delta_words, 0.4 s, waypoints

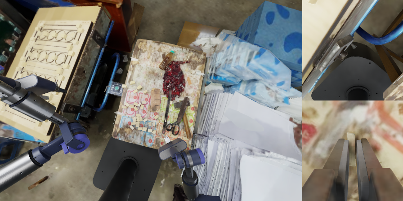R 117 800 -184, 0 100 0, 89 0 45, 6. L -491 570 106, 2 100 0, 94 -1 34, 90. Camera 816, 0 99 13, 100 0 0

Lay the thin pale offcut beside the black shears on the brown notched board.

R left 3 up 22 tipaway 0 close 3 L right 0 tipaway 0
